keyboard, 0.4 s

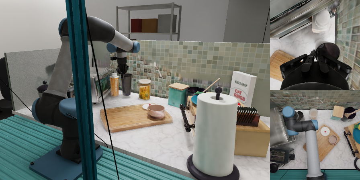R -94 338 1437, 5 100 5, 60 -7 80, 5. Camera 527, 0 30 95, 100 0 0

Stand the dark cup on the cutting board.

> x5
